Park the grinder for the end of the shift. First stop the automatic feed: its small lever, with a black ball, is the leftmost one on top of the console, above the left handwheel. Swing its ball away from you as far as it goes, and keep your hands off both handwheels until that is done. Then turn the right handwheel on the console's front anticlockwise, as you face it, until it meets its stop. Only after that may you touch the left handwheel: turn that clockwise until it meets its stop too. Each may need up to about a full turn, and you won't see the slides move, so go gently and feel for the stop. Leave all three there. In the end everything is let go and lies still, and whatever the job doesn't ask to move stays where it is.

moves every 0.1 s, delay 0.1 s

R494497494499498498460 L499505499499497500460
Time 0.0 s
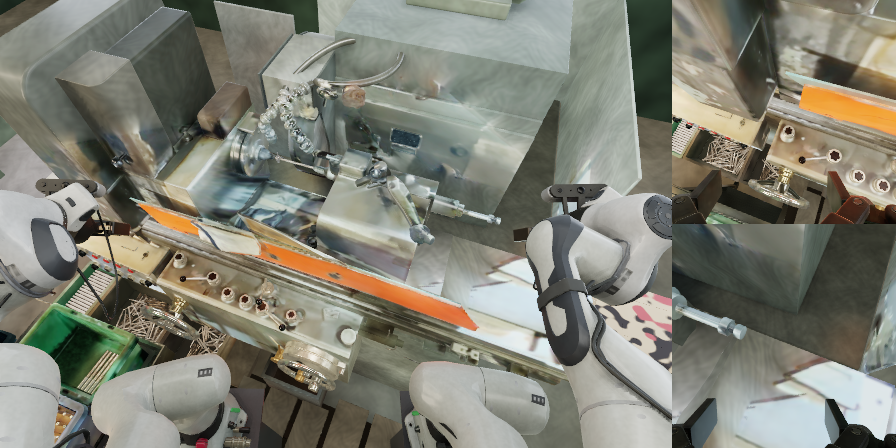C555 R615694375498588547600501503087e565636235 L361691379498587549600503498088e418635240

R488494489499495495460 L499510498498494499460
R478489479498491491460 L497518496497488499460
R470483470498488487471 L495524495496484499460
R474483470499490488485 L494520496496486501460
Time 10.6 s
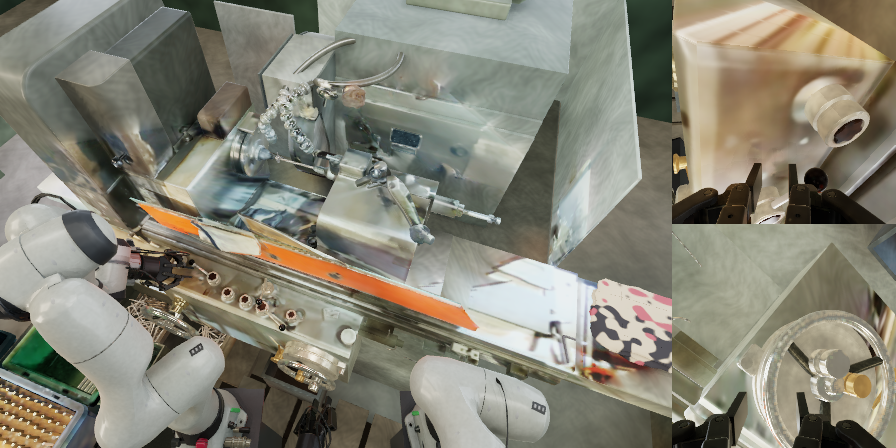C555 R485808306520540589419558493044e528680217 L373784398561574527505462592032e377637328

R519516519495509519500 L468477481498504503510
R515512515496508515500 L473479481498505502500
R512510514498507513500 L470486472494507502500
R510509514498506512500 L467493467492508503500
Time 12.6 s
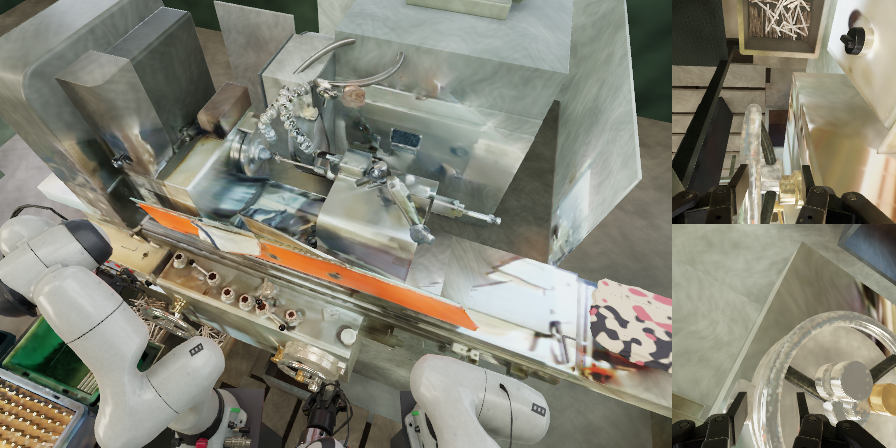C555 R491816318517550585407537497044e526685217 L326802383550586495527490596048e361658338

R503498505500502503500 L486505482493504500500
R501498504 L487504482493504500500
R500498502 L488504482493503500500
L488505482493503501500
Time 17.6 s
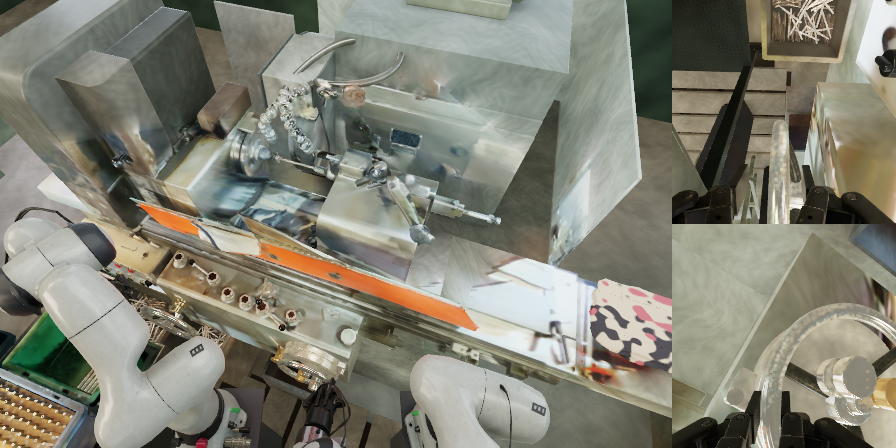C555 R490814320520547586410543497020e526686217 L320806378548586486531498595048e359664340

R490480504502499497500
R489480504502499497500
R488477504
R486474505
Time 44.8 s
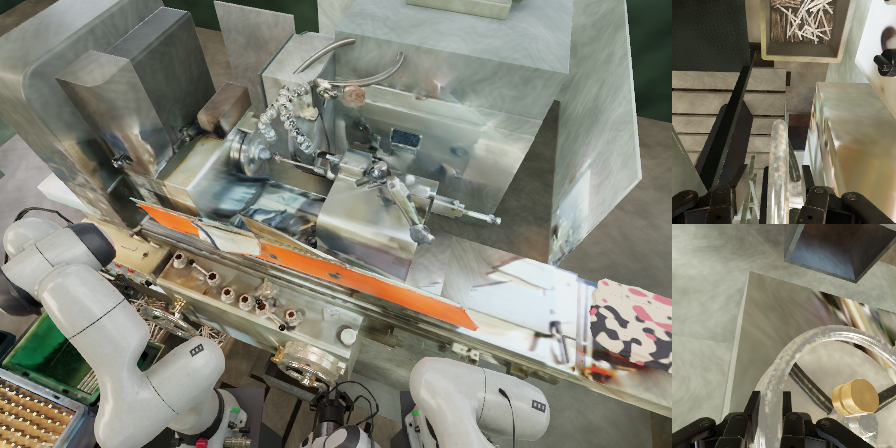C555 R492826319502560580400502501021e531695213 L320806378548586486531498595048e359664340

R502477500503500492490
R501475501504498488490
R500475501504497485490
R500477501504497485490
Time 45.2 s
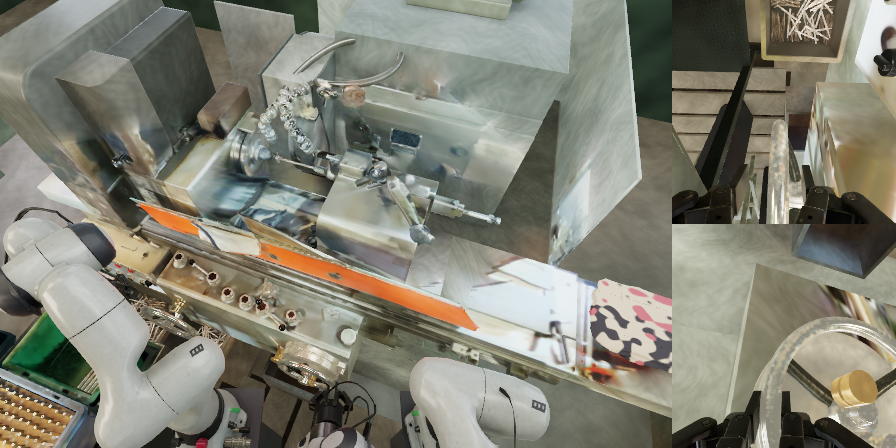C555 R492823319507558581400507503020e531692213 L320806378548586486531498595048e359664340

R499478502504497485490
R498478502504497485490
R497477502504497484490
R497478502504497485490
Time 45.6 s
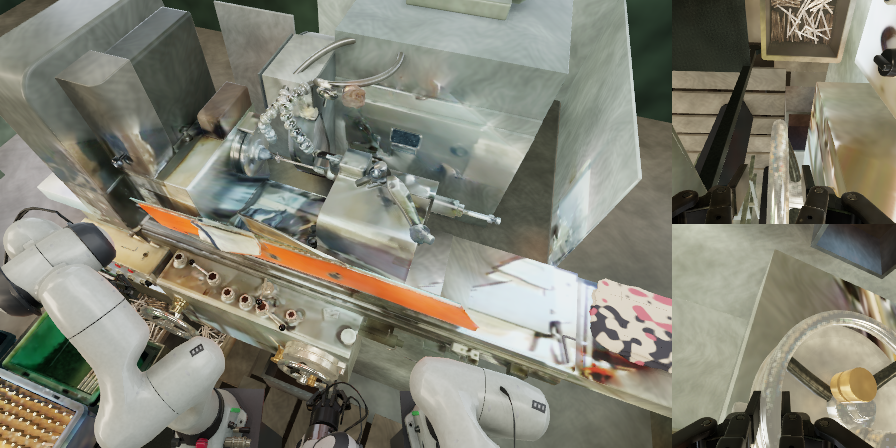C555 R492819320512554583402520501020e530690214 L320806378548586486531498595048e359664340

R496478503503497485490
R495478503503496484490
R494477503504496484490
R494478504503496485490
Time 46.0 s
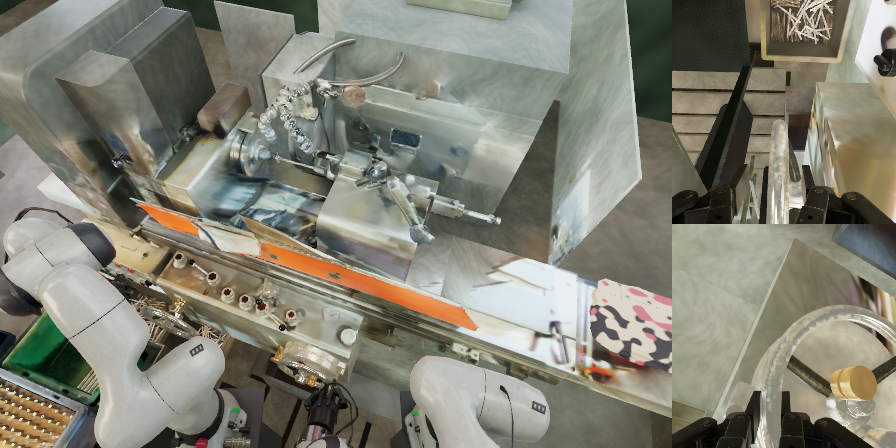C555 R491816320517550585406533500020e528688215 L320806378548586486531498595048e359664340

R493479504503496485490
R492479504503495484490
R491478505504494484490
R491480505504495485490
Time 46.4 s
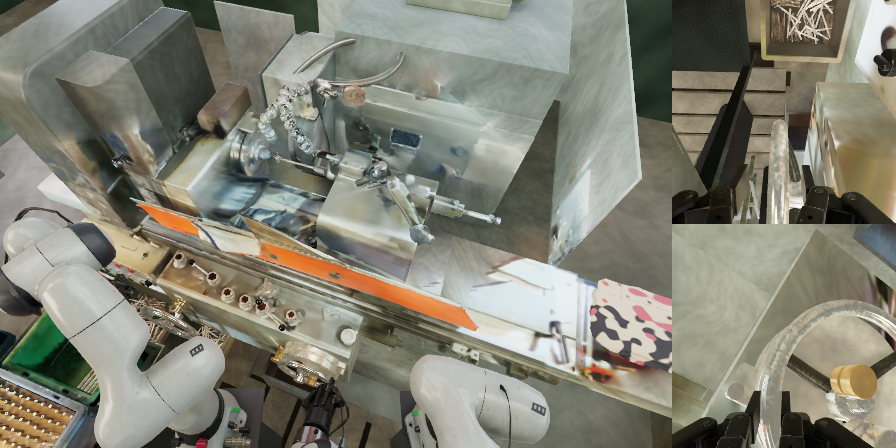C555 R490813320521545587411546498020e526686217 L320806378548586486531498595048e359664340

R490480505503494485490
R489480506503494485490
R488480506503493484490
R488481506503493485490
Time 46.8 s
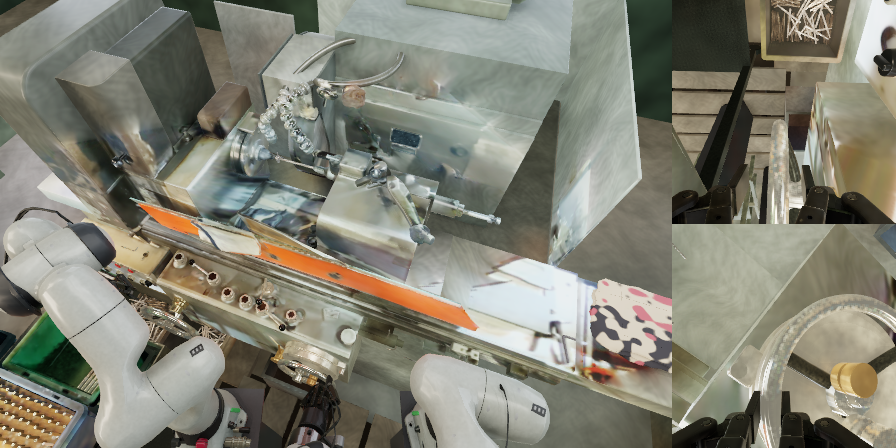C555 R488810321523541588418557495020e525686217 L320806378548586486531498595048e359664340

R487482507503493485490
R486482507503492485490
R485482508503492484490
R485483508502492485490
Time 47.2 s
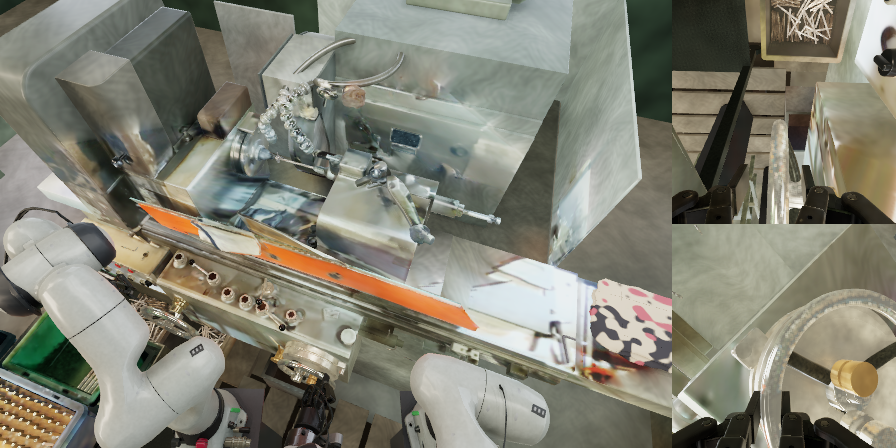C555 R486807322523536590426567492020e523686218 L320806378548586486531498595048e359664340

R484484508502492485490
R484485508502491485490
R483485509502491484490
R484486508501491486490
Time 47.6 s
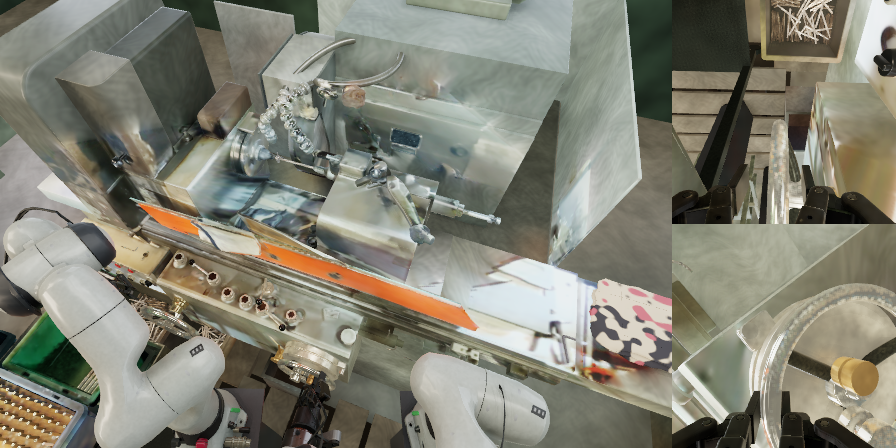C555 R483805323521533592436576488020e522686219 L320806378548586486531498595048e359664340

R483487509501491486490
R482488509501491485490
R481488509500490484490
R481489509500491486490
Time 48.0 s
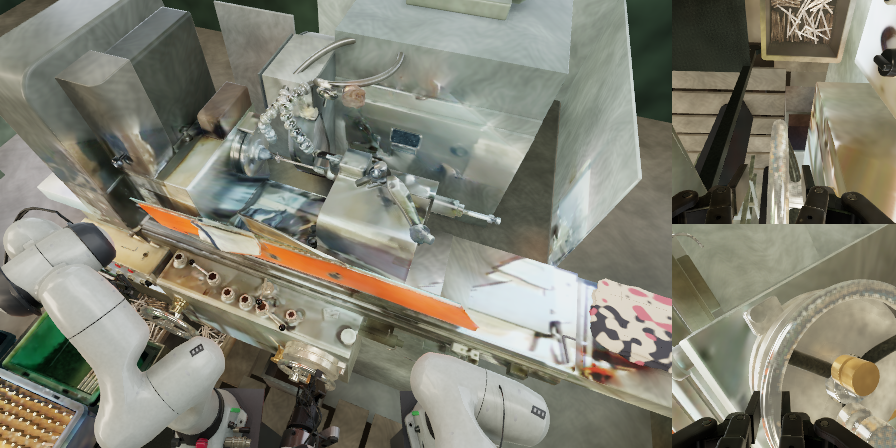C555 R481804323519531593446583484020e522686219 L320806378548586486531498595048e359664340

R478488511501490484490
R474488512501488482490
R471487513502487481490
R470487513502488483490
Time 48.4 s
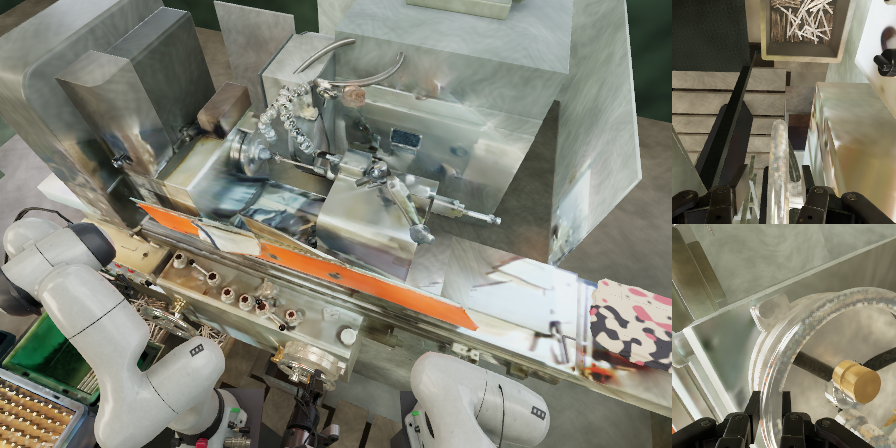C555 R480803324518530594456588480021e521685220 L320806378548586486531498595048e359664340

R467487514502487483490
R464488516502486482490
R500500500500500500490
R500500500500500500490
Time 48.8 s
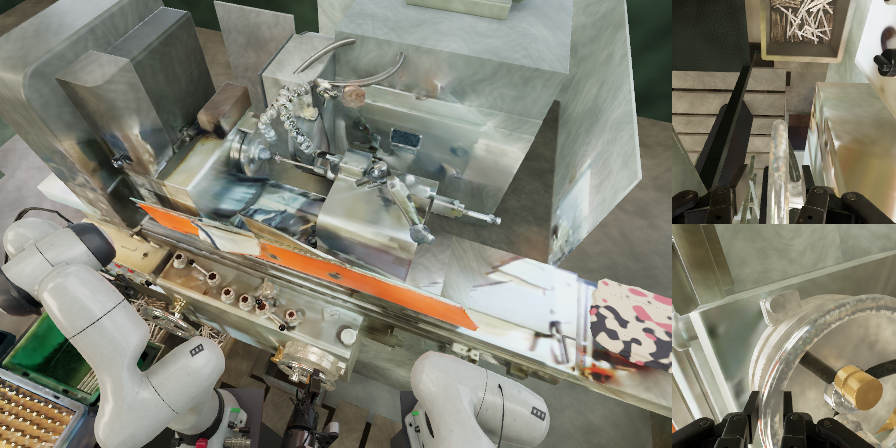C555 R479803324516529594466592478023e520685220 L320806378548586486531498595048e359664340

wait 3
R496499501500500500490
R493497502500500502490
R492497503
R489496504500500504490
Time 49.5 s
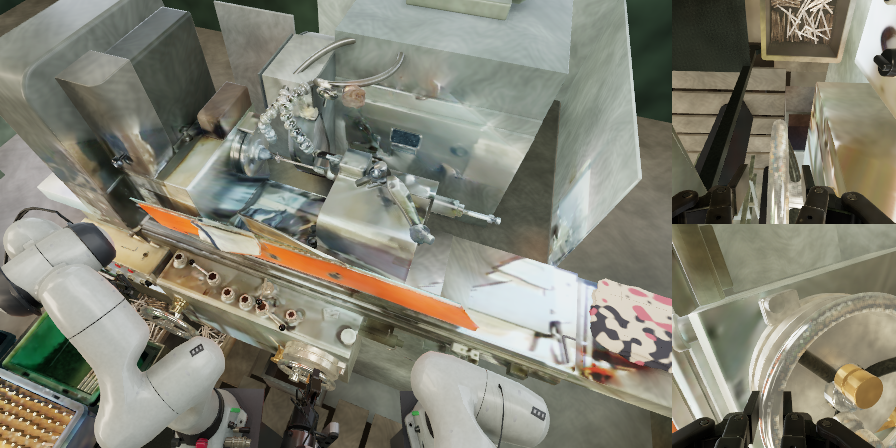C555 R479803324516528595464591479022e520685220 L320806378548586486531498595048e359664340

R485495505500500506490
R485495505500500505490
R482494506500500504490
R479493507
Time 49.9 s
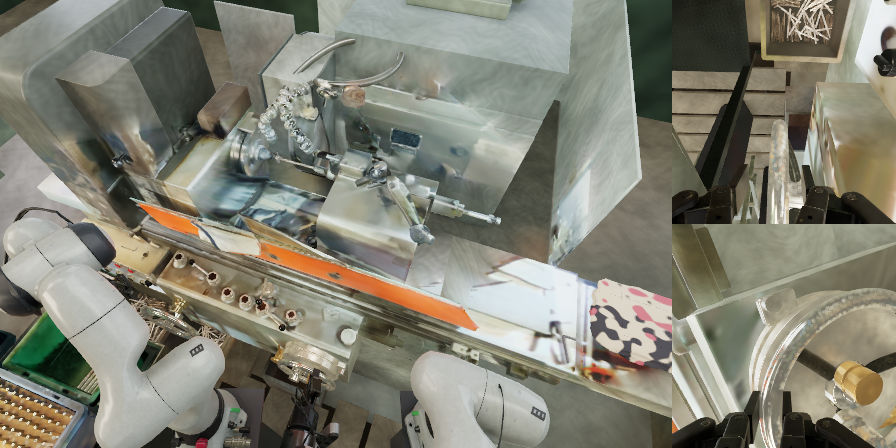C555 R479803324516529594461590480021e520685220 L320806378548586486531498595048e359664340

R477492508
R474491509
R472490509
R469489510
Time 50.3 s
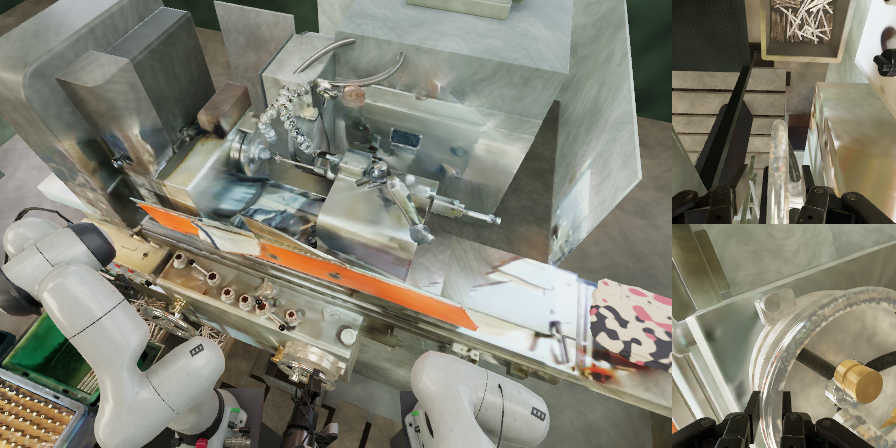C555 R479803324517529594460589480021e520685221 L320806378548586486531498595048e359664340

R470489510
R500500500500500500490
hold
hold
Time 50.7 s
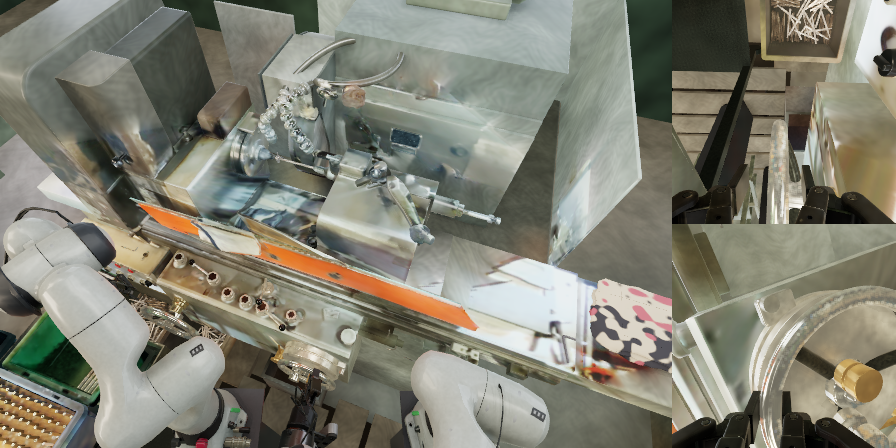C555 R479803324518529594459589480021e519684221 L320806378548586486531498595048e359664340

hold
R499498497500500502523 L499508501499499498500
R499496493501499503523 L498516501499499497500
R497493484501499504523 L499527501497499494500
R496489475501499505516 L501535500496499491500
